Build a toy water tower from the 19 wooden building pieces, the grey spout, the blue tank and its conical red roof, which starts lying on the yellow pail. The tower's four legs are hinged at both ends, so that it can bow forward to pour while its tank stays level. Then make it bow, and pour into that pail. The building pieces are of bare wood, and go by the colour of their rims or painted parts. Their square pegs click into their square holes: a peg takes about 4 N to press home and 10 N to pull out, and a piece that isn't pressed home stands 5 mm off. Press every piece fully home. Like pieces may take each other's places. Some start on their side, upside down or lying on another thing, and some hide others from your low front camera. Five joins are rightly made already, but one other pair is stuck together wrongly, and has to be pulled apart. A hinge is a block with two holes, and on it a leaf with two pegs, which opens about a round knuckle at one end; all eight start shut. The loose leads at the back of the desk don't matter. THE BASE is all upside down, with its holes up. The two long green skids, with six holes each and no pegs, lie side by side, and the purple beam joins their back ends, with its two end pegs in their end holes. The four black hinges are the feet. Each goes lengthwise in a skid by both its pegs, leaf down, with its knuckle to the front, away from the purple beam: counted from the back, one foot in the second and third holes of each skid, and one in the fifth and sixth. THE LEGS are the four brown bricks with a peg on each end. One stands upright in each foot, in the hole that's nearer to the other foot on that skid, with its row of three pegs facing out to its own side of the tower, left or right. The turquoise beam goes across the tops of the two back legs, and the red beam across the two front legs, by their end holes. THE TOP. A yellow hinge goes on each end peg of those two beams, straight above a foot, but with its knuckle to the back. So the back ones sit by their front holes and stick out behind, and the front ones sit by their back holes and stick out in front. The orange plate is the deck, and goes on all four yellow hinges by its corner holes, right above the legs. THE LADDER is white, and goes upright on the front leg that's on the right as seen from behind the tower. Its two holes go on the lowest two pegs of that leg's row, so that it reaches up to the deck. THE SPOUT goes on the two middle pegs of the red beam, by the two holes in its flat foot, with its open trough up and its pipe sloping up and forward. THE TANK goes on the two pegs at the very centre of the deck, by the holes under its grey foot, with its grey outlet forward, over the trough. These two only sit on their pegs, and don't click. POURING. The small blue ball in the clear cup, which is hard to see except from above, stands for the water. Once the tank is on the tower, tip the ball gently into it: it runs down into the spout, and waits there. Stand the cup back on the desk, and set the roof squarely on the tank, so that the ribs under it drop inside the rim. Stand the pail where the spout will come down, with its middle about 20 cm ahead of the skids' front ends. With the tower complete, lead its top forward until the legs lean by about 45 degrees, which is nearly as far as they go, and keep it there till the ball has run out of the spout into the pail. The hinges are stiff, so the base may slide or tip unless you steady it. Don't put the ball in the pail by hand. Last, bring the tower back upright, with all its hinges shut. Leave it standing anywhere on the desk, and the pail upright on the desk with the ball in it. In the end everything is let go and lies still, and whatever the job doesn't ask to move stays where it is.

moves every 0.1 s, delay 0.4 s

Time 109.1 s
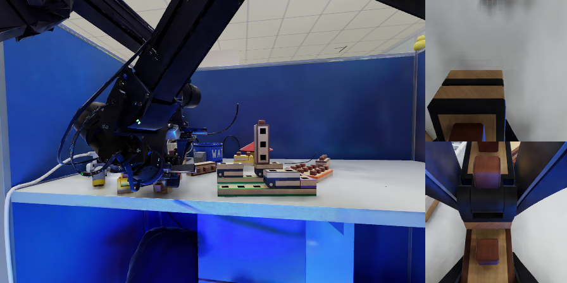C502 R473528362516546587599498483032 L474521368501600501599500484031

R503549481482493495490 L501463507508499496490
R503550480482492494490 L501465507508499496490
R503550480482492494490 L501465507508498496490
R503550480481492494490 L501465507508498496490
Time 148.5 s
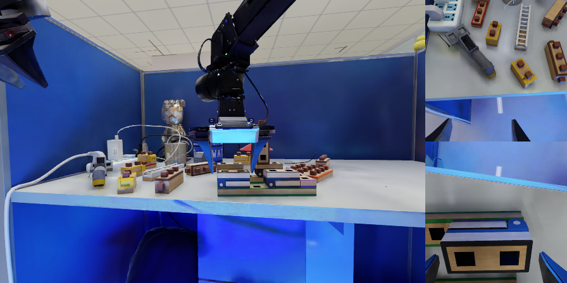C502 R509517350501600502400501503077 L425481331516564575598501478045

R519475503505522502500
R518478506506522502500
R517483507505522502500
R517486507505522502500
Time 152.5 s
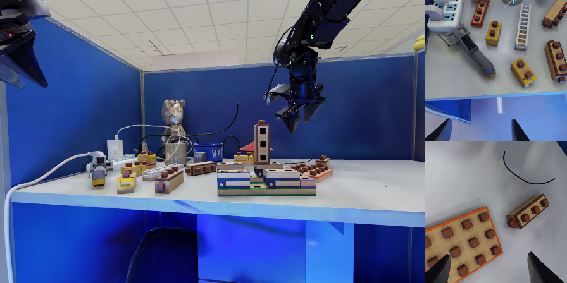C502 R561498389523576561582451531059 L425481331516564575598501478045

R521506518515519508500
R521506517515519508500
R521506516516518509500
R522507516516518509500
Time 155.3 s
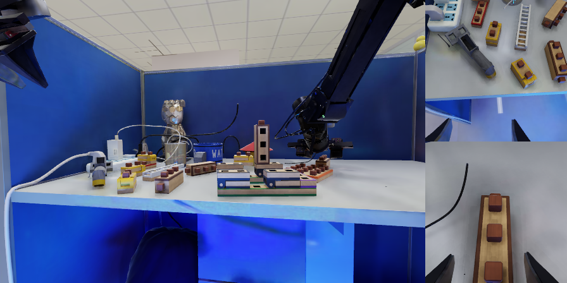C502 R588522411549552569582498443054 L425481331516564575598501478045

R503494502503502499500
R503494502503502499500
R503494501503502499500
R503494501503502499500
R503494502503502499500
R503494502503502499500
R503494501503502499500
R503494501503502499500
R503494502503502499500
R503494502503502499500
R503494501503502499500
R503494501503502499500
R503494502503502499500
R503494502503502499500
R503494501503502499500
R510501510503503499500
R517507518503503499500
R520510518503503499500
R518508517503502499500
R512503516504501499500
R508500515503500499500
R505496510503500499500
R503495505
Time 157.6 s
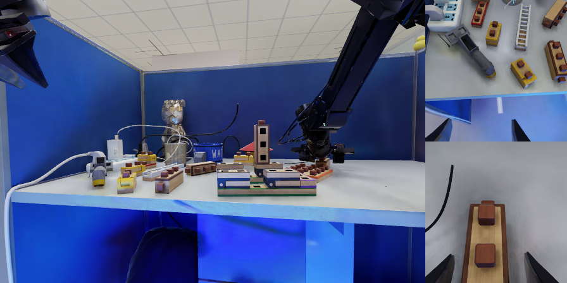C502 R593527416551552568580499440054 L425481331516564575598501478045

R501495502503501499464
R501495503503501499464
R501495503503501499478
R501495502503501499487
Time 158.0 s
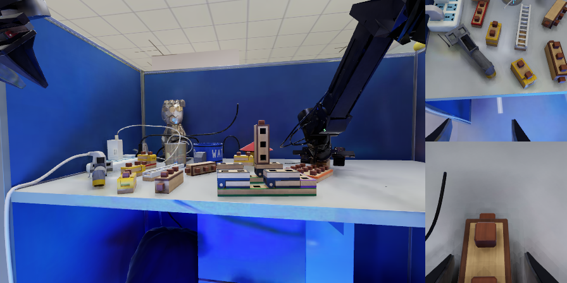C502 R596529419551552568580499441054 L425481331516564575598501478045

R501495502503501499487
R501495502503501499487
R501486502
R501478502
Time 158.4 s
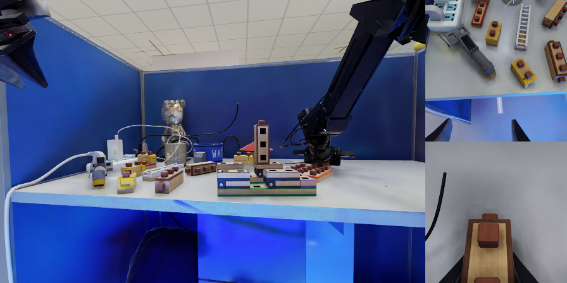C502 R596529420551552569580499441031 L425481331516564575598501478045

R502472501
R502466502
R501474503503501499490
R501484502
R501491501
R502490501
R502490502
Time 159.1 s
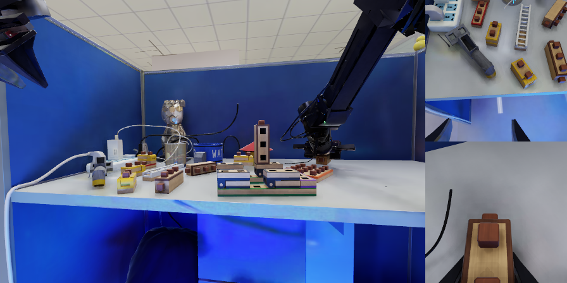C502 R596523420551552569580499441031 L425481331516564575598501478045

R501490502
R501489502
R502490502
R502490502
R501489502
R501489502
R502489502
R502489502
R501489502
R501489502
R502489502
R502489502
R501489502
R501490502
R501493502
R501496501
R501498500
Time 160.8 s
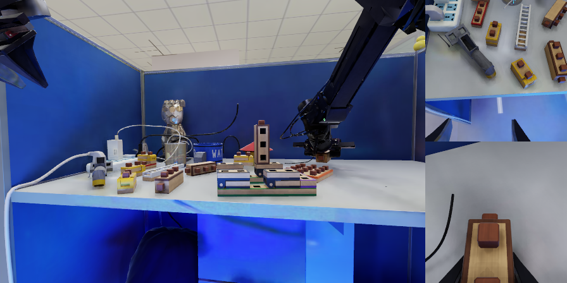C502 R596522419551552568580499441031 L425481331516564575598501478045

hold
hold
hold
hold
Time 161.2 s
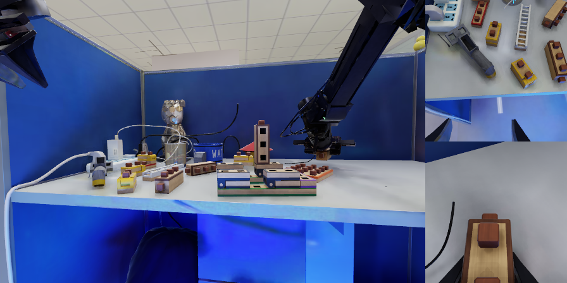C502 R596520420552550569580499440031 L425481331516564575598501478045

hold
hold
hold
R491480496496496497490
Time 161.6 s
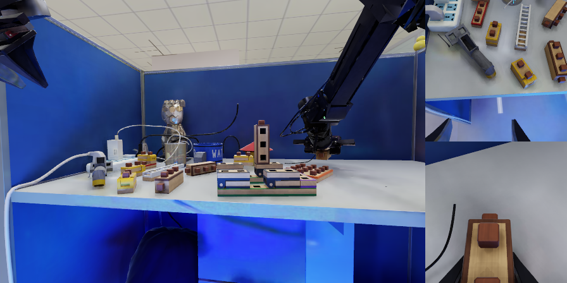C502 R596520420552550569580500440031 L425481331516564575598501478045

R482460491493492493490
R479456487491489490490
R475467486488487489490
R478483483484487488490
R480487481484486487490
R481486481486485487490
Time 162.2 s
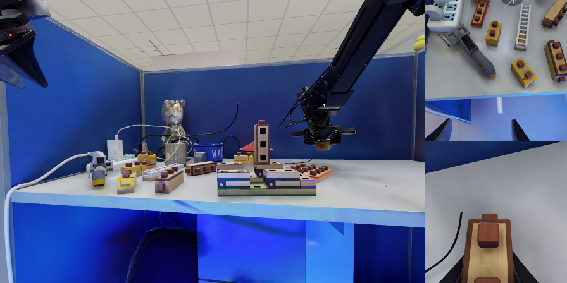C502 R594509418551550570583493444031 L425481331516564575598501478045

R481486483486485487490
R480489484486485488490
R480492483486485488490
R481494482487484488490
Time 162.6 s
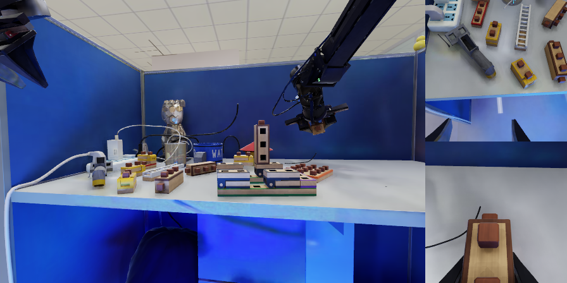C502 R585498411547553571588470464031 L425481331516564575598501478045

R482494482487484488490
R482495483487484488490
R483496483487484487490
R483498482488484487490
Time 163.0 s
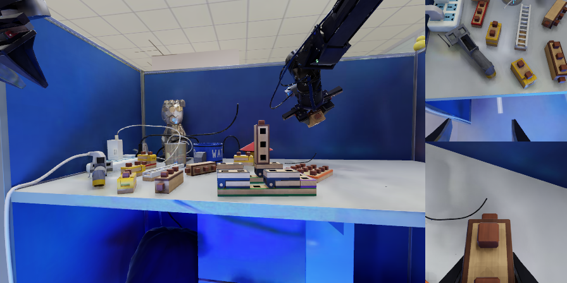C502 R578492405543556571587452486031 L425481331516564575598501478045

R484499482488484488490
R484499483488483488490
R484500482488483488490
R484501482488483488490
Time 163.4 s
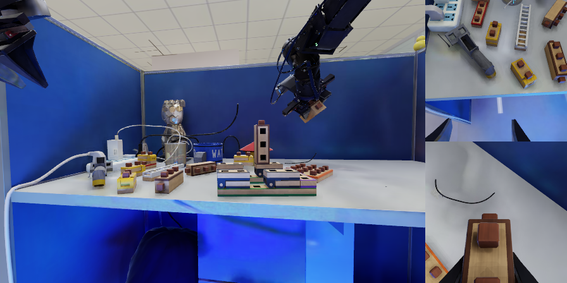C502 R572488399539559571578438509031 L425481331516564575598501478045

R484502482488483487490
R485503483489483487490
R486503483489483488490
R486503483489483488490
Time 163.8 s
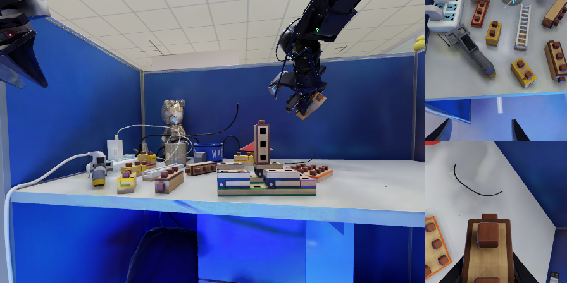C502 R566485392534562571563429532031 L425481331516564575598501478045

R486504482489483488490
R486505482489482488490
R486506483489482488490
R486506483490482487490
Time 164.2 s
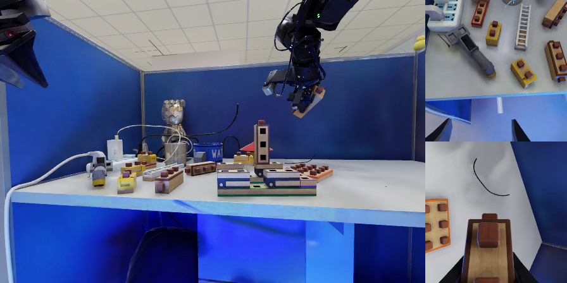C502 R562484386530565570543425551031 L425481331516564575598501478045

R486507483490482487490
R487507483490482488490
R488508483490482488490
R488508483490482488490
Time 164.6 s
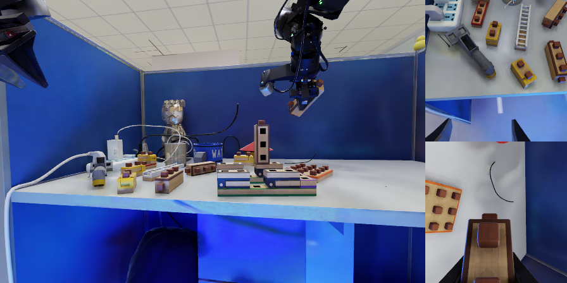C502 R557483380526567569518426565031 L425481331516564575598501478045

R487509483490482488490
R487509483490482488490
R488510483490481488490
R489510483491481488490
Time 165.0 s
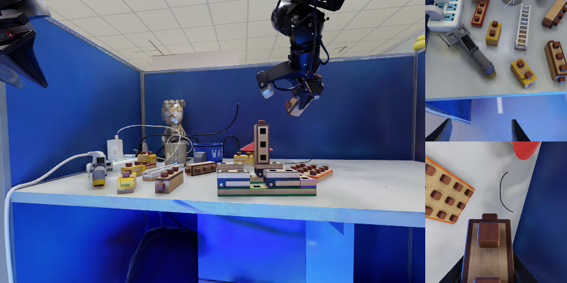C502 R554484375522570568495431572031 L425481331516564575598501478045

R488511484491481488490
R488511484491481488490
R488512484491481488490
R488512484491481488490
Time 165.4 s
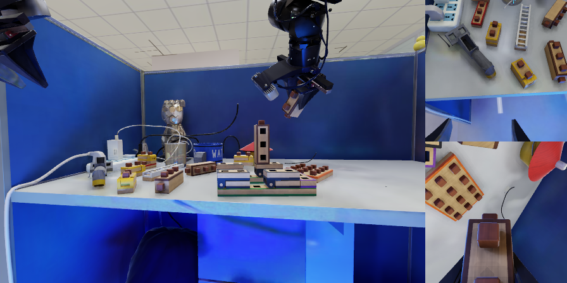C502 R549485369518573566466441573031 L425481331516564575598501478045

R488512484491481488490
R489513484491480488490
R489514484492480489490
R489514485492480489490
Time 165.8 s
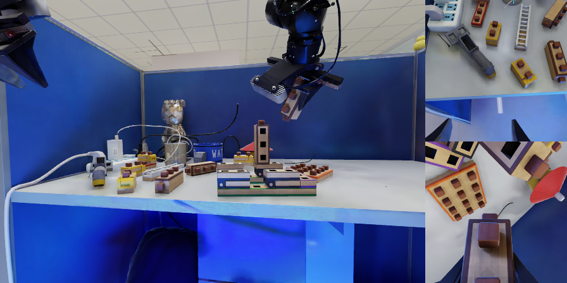C502 R545487364514575564442453567031 L425481331516564575598501478045

R488514486492480489490
R488515486492480488490
R488517485492480488490
R488518485492480489490
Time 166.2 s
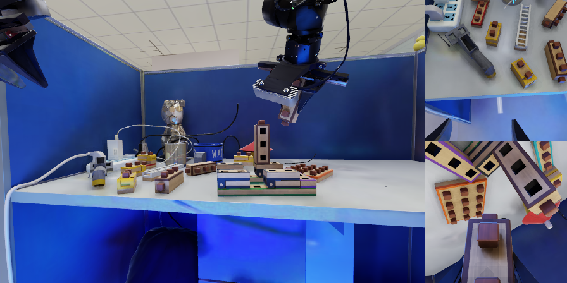C502 R542489359510578562424466556031 L425481331516564575598501478045

R487519486492480489490
R486521487493480489490
R486523487493480489490
R490518492494487493490
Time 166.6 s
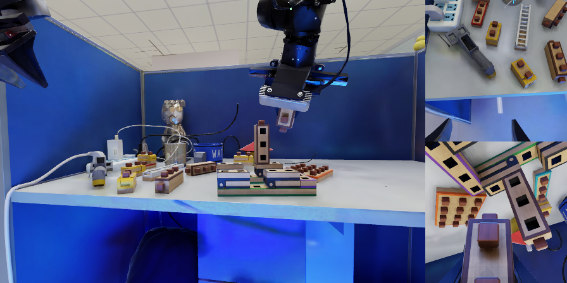C502 R538493355507580560409480537031 L425481331516564575598501478045

R492517495495491496490
R492518496496493497490
R492519495496494497490
R493517496496495497490
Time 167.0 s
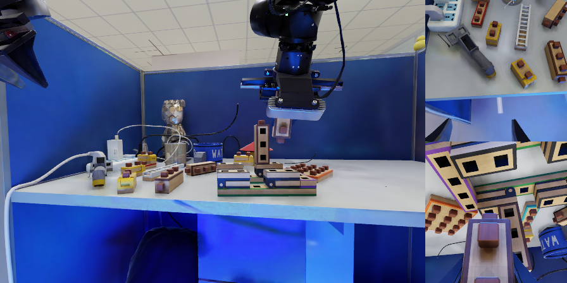C502 R534498351504583556401495514031 L425481331516564575598501478045

R494515497497495498490
R495514496497496498490
R495513496496496498490
R495514496496496498490
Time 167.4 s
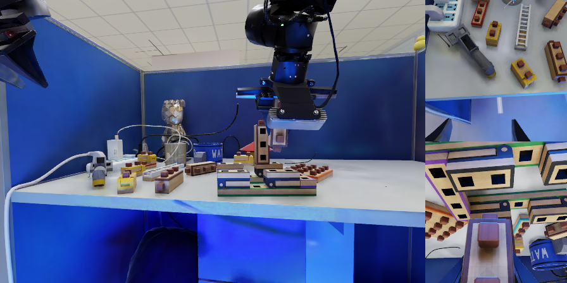C502 R532502350503583555400498508031 L425481331516564575598501478045

R496514496496496498490
R497511496497497499490
R498508496497499499490
R498507496497499499490
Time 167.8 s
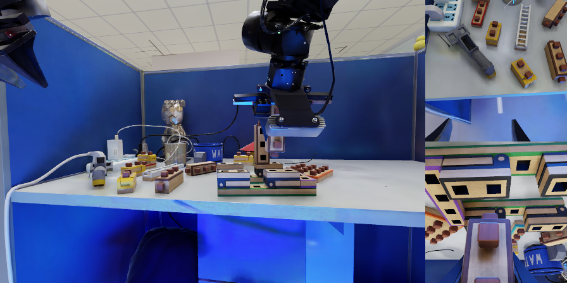C502 R530505350502584555400500504031 L425481331516564575598501478045

R499506497497499499490
R500506497497500499490
R500506497497500499490
R500506497497500499490
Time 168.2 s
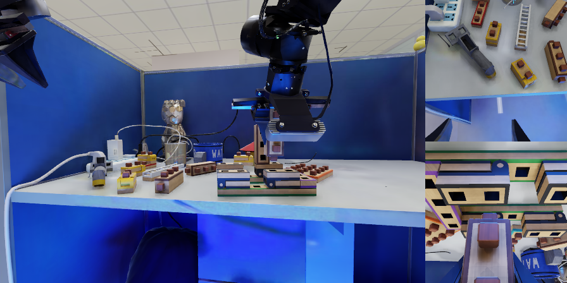C502 R529506350502584555400501502031 L425481331516564575598501478045

R500506497497499499490
R500506497497499499490
R500506497497500499490
R500506497497500499490
R500506497497500499490
R500506497497500499490
R500506497497499499490
R500506497497499499490
R500506497497500499490
R500506497497500499490
R500506497497500499490
R500506497497499499490
R500506497497499499490
R500506497497500499490
R500506497497500499490
R500506497497500499490
R500506497497500499490
R500506497497500499490
R500504498498500499490
R500502499499500500490
R500506498498500499490
R500509497497499499490
R501512496496499499490
R500514496495499499490
R499515496494499499490
R499515495494499499490
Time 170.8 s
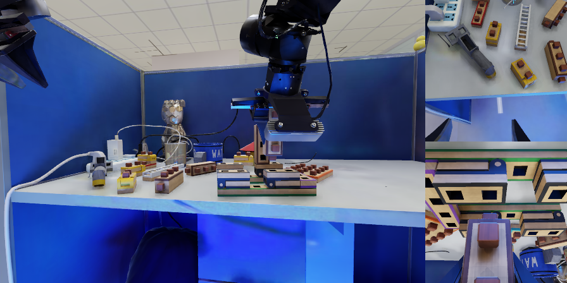C502 R529506350501583555400500502031 L425481331516564575598501478045

R499512495495499499490
R500509496496499500490
R500508496496500500490
R499507496496499500490
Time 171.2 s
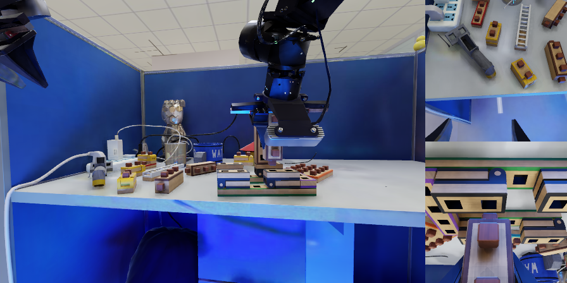C502 R529509350501585553400501501031 L425481331516564575598501478045

R500507496497499499490
R500507496497500499490
R500507496497500499490
R501507496497500499490
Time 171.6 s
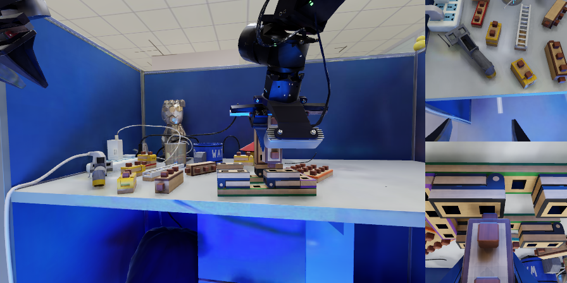C502 R528509349501585552400501501031 L425481331516564575598501478045

R502507497497500499490
R501506497497500499490
R501506497497500499490
R501506497497500499490
R501506497497500499490
R501506497497500499490
R501506497497500499490
R501505497
R500503498
R499502498
R499502498
R500502499
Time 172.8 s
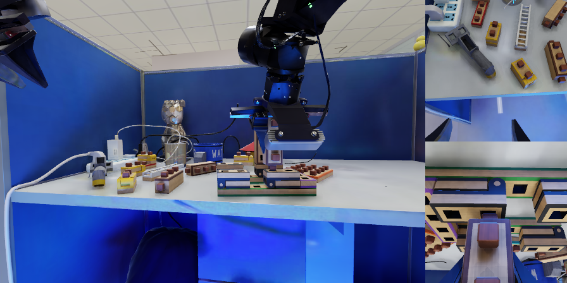C502 R529511349502586551400502501031 L425481331516564575598501478045

hold
R499501499
R499501499
R500502499
R500502499
R500501499
R501500500500500501490
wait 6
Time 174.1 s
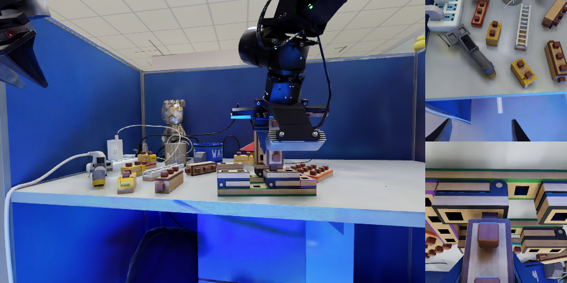C502 R529511349502586551400501501031 L425481331516564575598501478045

R501500500
R501500501
R501501501
R500502500
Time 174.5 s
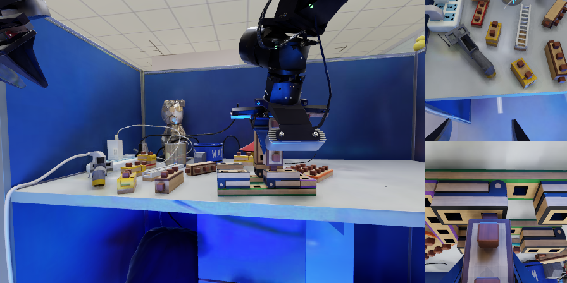C502 R529511349501586551400501501031 L425481331516564575598501478045

R500503500
R500502500
R500503500
R500504500
R500504500
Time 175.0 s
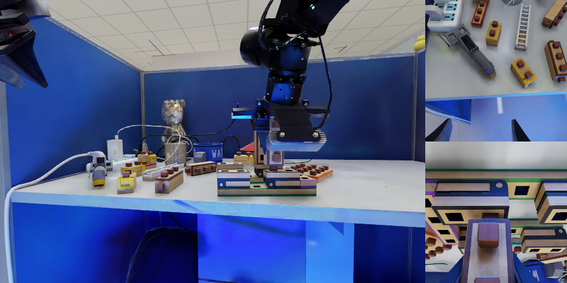C502 R529511349501586551400500501031 L425481331516564575598501478045

R500503499
R500502499
R500502499
R500502499
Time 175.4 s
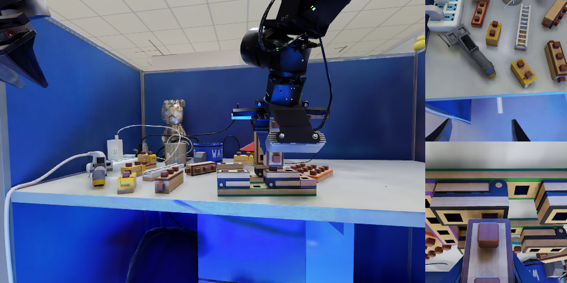C502 R529511349501586551400500501031 L425481331516564575598501478045

R500502499
R500502499
R500502499
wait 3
R500503499
R500504499
